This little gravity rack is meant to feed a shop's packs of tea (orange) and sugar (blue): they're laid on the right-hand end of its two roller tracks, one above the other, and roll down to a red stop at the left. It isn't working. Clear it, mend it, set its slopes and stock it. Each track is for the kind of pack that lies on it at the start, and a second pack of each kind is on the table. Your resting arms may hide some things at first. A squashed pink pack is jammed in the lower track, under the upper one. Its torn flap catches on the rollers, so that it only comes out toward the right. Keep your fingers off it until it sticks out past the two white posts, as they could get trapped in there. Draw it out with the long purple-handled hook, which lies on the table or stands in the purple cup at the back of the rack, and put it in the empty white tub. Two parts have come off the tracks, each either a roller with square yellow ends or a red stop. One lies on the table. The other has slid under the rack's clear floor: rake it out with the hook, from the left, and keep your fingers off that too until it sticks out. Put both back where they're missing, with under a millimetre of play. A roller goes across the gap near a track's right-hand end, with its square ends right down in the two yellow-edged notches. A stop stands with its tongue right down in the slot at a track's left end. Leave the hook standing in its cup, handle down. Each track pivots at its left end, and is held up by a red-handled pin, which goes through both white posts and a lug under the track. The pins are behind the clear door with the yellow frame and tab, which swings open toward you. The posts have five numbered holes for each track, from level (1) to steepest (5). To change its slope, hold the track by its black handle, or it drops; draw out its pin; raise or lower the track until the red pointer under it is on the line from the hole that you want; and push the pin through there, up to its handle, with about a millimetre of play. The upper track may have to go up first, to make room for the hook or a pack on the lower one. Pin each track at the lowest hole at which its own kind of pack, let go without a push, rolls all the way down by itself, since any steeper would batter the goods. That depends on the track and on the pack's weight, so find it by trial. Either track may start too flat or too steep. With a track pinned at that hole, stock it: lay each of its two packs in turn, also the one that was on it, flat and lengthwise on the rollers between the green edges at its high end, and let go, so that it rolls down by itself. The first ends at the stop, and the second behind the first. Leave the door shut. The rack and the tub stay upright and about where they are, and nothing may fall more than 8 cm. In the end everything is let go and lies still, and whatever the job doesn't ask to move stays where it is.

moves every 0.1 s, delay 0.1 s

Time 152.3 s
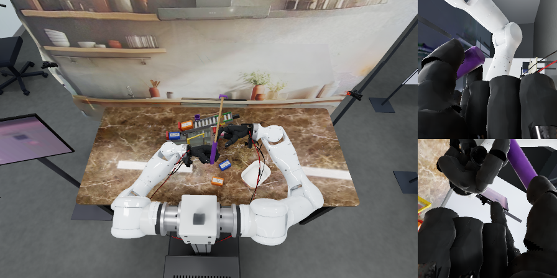C558 R521726388427485433568472432041e605730322 L506732370542447427590530531018e412751323

R503520508501507497500 L479503503505496505490
R499521505501506498505 L479503503505496505490
R497530508503510497505 L473505503507495506490
R496537507503511496500 L467506505508494507490
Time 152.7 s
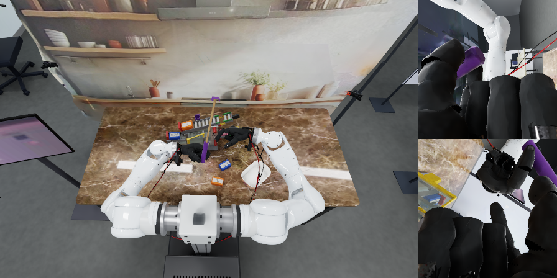C558 R521737392418491443557472423045e605732318 L495733372552458425585534540018e404747321

R498523502501506497500 L479504503505496504490
R495522501501506498500 L478504503505496504490
R492530503503510496500 L471506503507495506490
R490536500503511496500 L465507506508493508490
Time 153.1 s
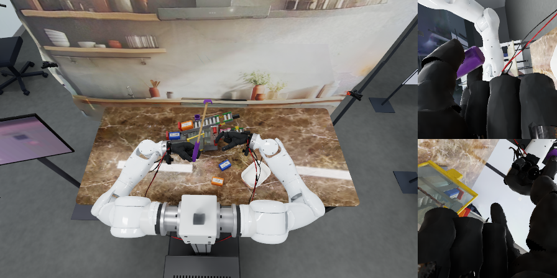C558 R520748395411497454545472415045e605735313 L485735374560469426580535549018e396743317

R493522498501506498500 L479504503504496505490
R493522496500506498500 L479504503504496505490
R491528499503510496500 L471506504507495506490
R488534495503511496500 L464508506508493508490
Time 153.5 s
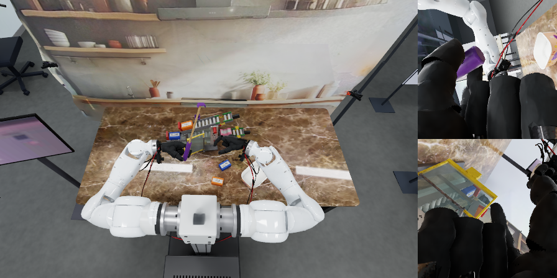C558 R517758396406503467532474409045e604738308 L474737376567481428573536558018e390738314

R491520495501506499500 L479505503504496505490
R492519494500506499500 L479505503504496504490
R492525496502510496500 L471507505506495506490
R488530492502510496500 L464509507507493508490
